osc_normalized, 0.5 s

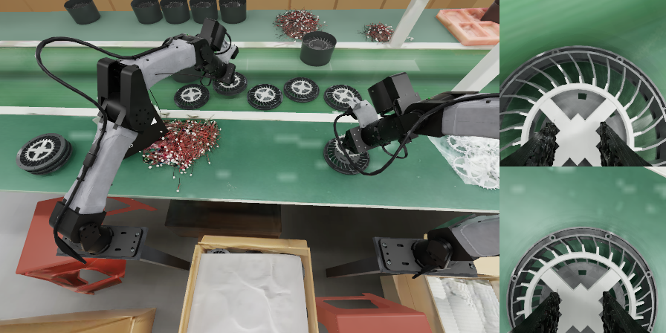R 295 -263 54, 39 18 -90, 41 -91 0, 31. L 599 126 38, 54 -25 -80, -41 -91 1, 31. Camera -85 0 557, 50 5 -86, 5 -100 -3

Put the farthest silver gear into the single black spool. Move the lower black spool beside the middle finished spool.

[0.000, -0.004, -0.004, -0.004, 0.002, -0.011, 1.00, -0.003, -0.001, -0.103, 0.000, 0.000, 0.000, 1.00]
